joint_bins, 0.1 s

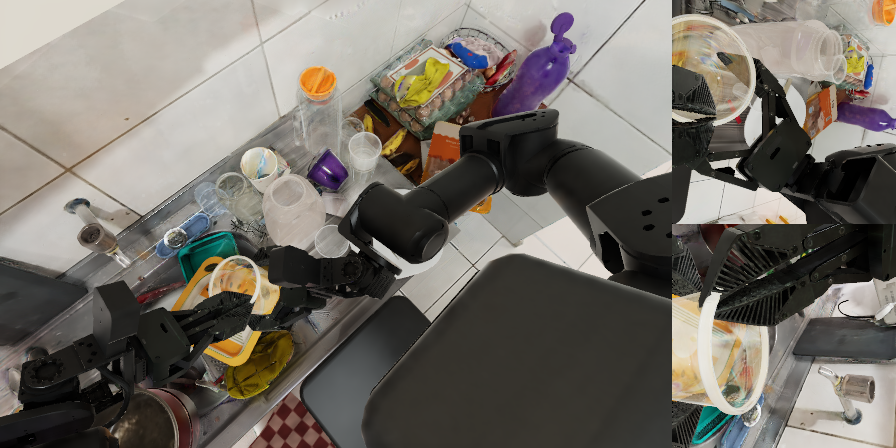R joints -44 -38 72 -135 -76 36 -49, 349 113 306, 56 64 -53, 73 -68 -4, 81. L joints -13 53 -4 -138 30 63 -73, 310 111 367, -9 -79 -61, -97 -6 23, 3. Camera 175 43 925, 24 -22 -95, -67 -75 0

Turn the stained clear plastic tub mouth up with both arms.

142 126 131 130 158 114 135 190 125 133 122 119 122 127 132 0
